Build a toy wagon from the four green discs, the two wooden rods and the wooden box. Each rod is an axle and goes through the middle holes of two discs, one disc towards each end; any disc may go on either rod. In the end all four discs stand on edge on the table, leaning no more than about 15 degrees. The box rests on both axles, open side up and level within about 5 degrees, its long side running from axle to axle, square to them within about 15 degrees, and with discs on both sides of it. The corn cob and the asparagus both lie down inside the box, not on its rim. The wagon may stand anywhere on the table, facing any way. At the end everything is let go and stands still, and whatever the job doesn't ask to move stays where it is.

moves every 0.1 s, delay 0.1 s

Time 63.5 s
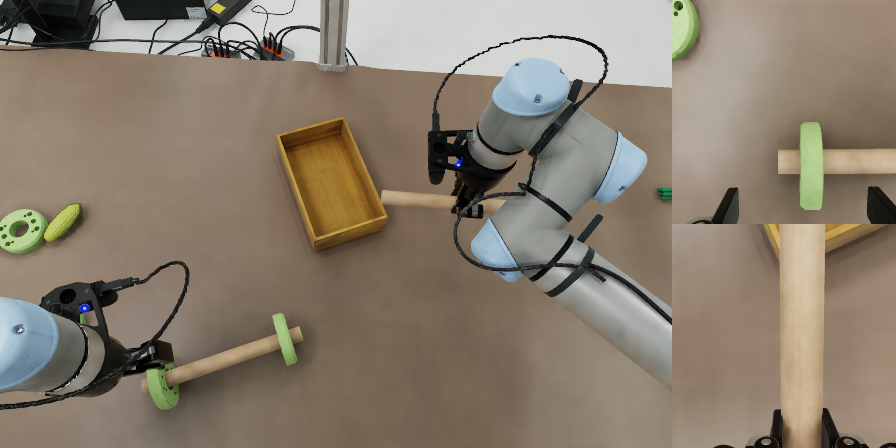C567 R564680337500600500507500600027 L431676262499600500595501531086

L499497500
L500498500
hold
hold
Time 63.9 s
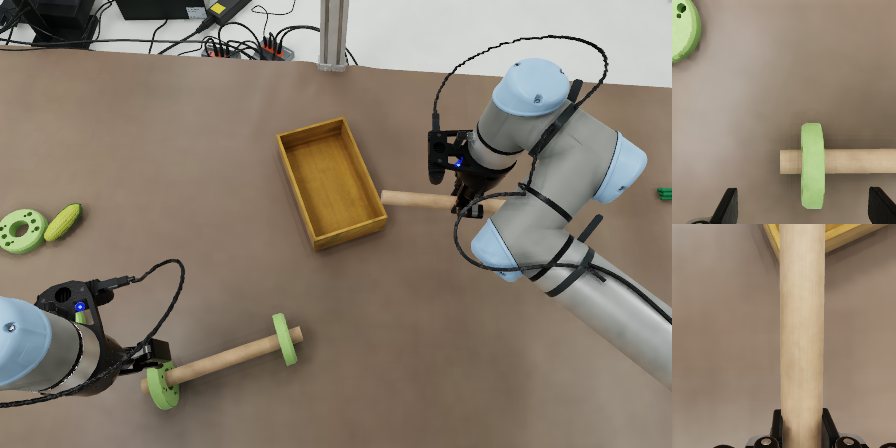C567 R564680337500600500507500600027 L430675262500600500595500531087

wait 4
L498502501500501501500
L494505505500504501500
L487511511500509501500
L478518518500514501500
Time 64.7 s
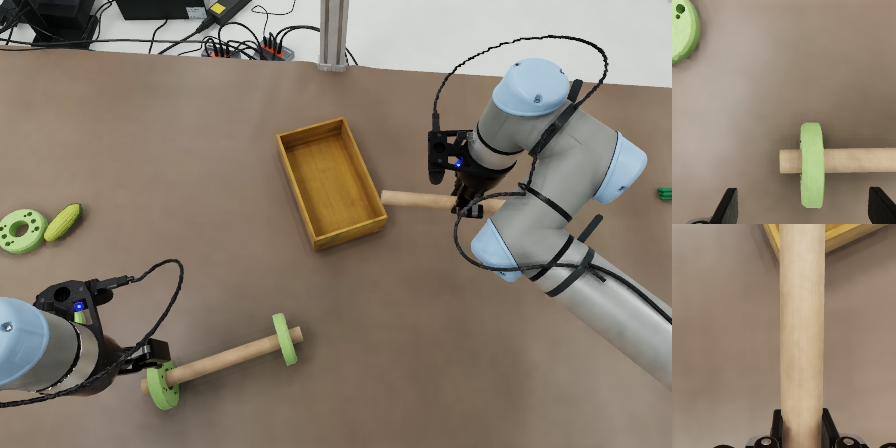C567 R564680337500600500507500600027 L430675263500600500595500530087

L467525525500520501500
L457531531500525501500
L448535535500529501500
L439537538500532500500
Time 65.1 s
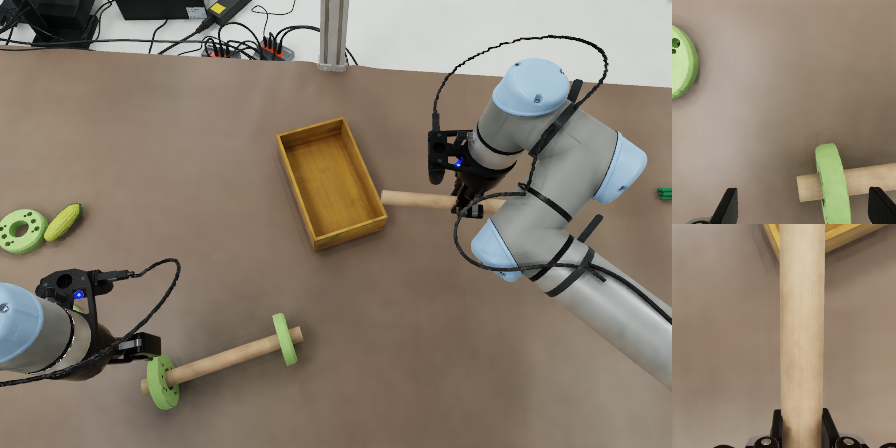C567 R564680337500600500507500600027 L424680268499600500599501516087

L432538538500534500500
L426536537500535500500
L423534535500534500500
L422531531500533500500
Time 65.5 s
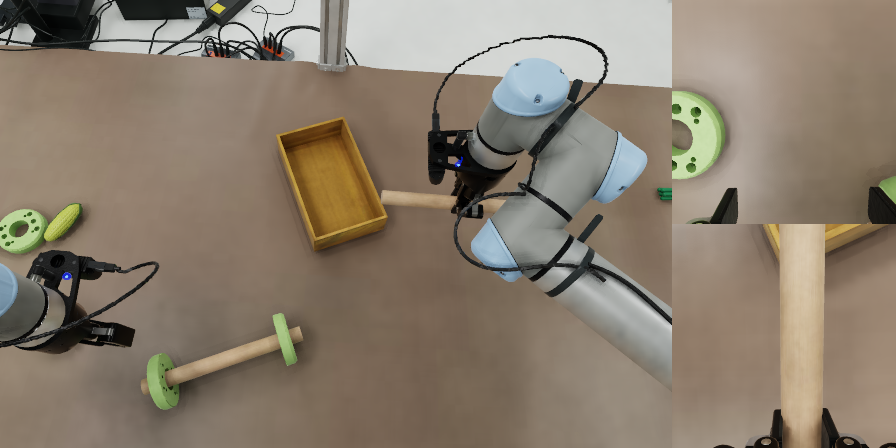C567 R564680337500600500507500600027 L409689277499600500599501488087

L425527527500530500500
L432523522500527500500
L443518517500522500500
L457513511499517500500
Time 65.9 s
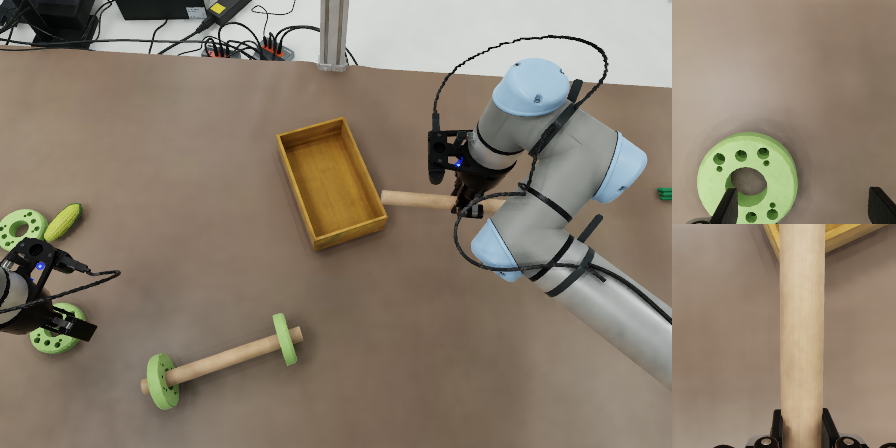C567 R564680337500600500507500600027 L391695284500600500593500463087

L471509507499511500500
L482505504499506500500
L490503502500503500500
L494502501
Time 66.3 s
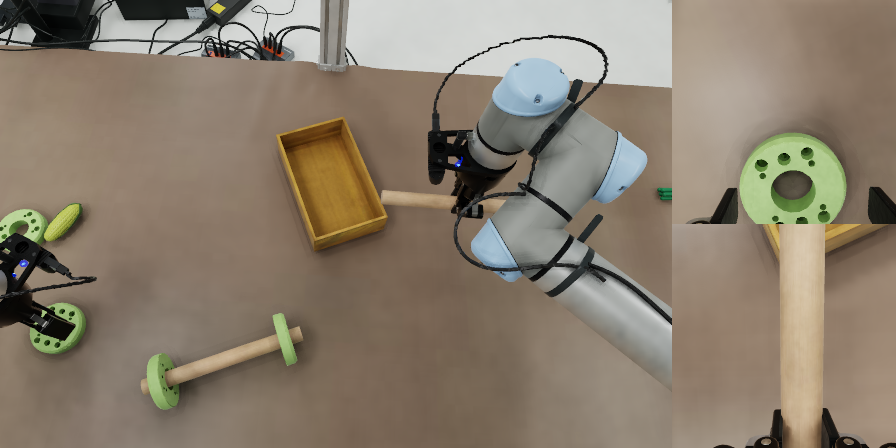C567 R564680337500600500507500600027 L383697286500600500588500453087

L497502500
L498502500
L498501500
hold
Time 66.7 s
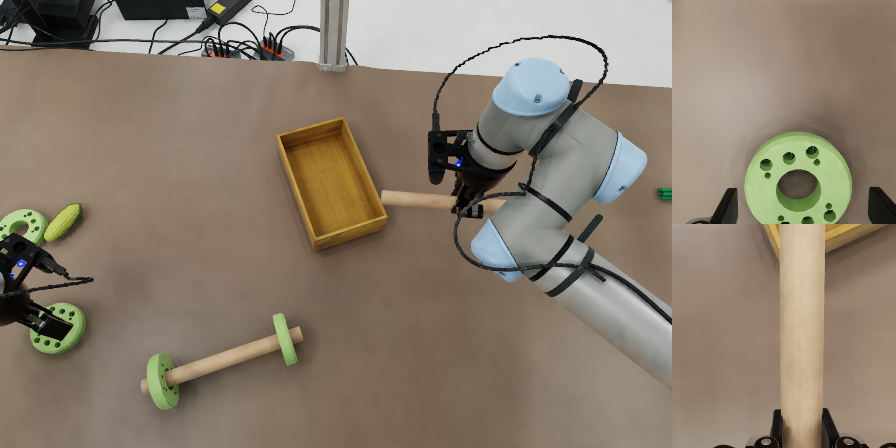C567 R564680337500600500507500600027 L383698287500600500588500452087

hold
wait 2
R492498501500499500490
R471493505500494500490
R439484509500486500490
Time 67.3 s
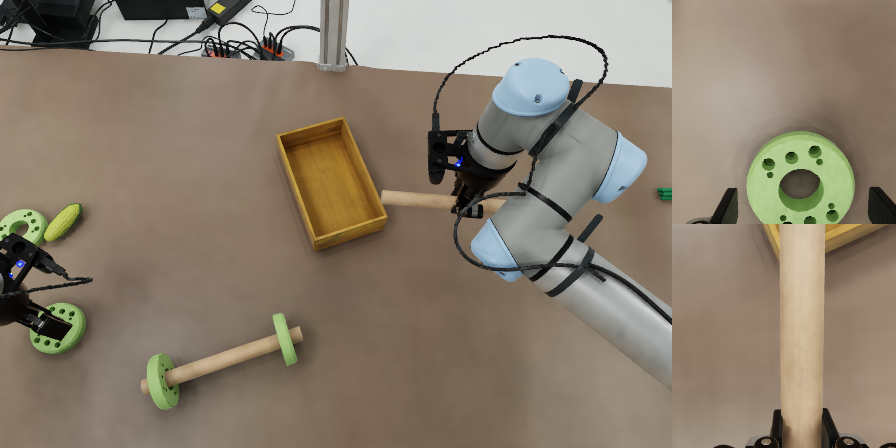C567 R564679337500600500507500600027 L382698287500600500588500452087

R403472511500477500490
R368458509500469500490
R388463506500473500490
R369450500500469500490
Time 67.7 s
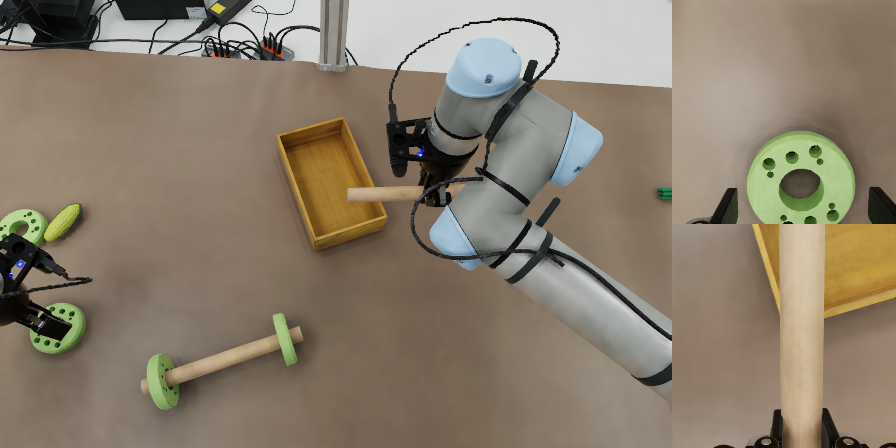C567 R544673340500600500491500600027 L382698287500600500588500453087

R403462497500477500490
R383448491500472499490
R369433482500468500490
R392443484500474499490
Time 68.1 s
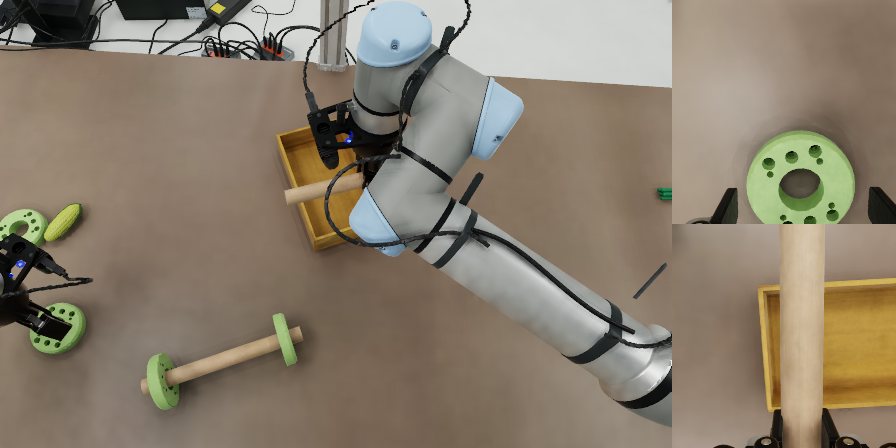C567 R517662340500600500469500595027 L382698287500600500588500453087

R384432476499471500490
R389428472499471500490
R415443476499478500490
R423444475500479500490
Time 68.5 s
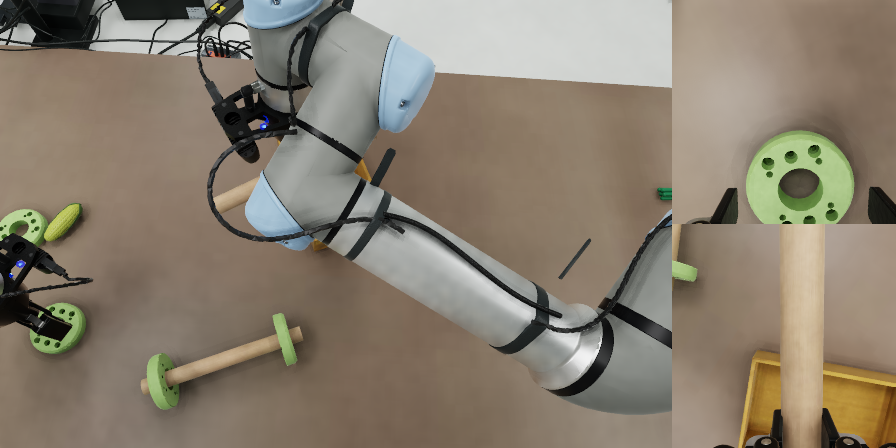C567 R489647336500600500447500585027 L382698287500600500588500453087

R442456479500484500490
R460470484500489500490
R475481490500493500490
R486490494500496500490
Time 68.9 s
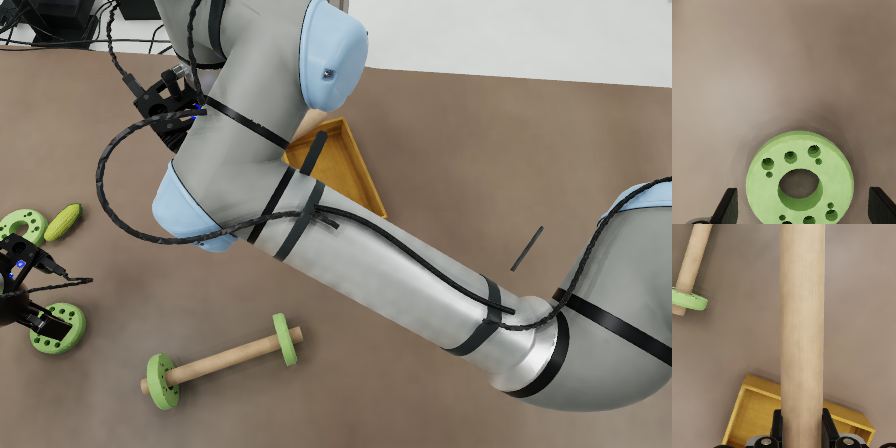C567 R474635331500600500436500577027 L382698287500600500588500452087

R493496497
R496499498
R498500498
R499501499
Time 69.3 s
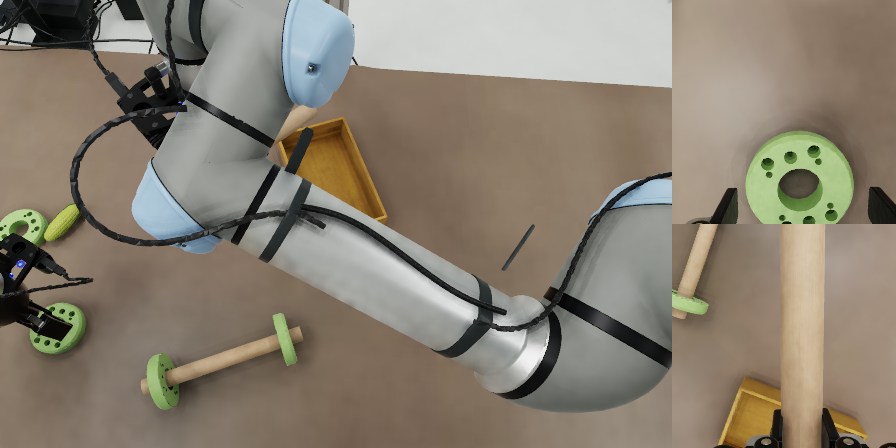C567 R471633330500600500434500575027 L382698287500600500588500452087

R499501499
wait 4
L502503505
L505505509
L507508513
L507509515
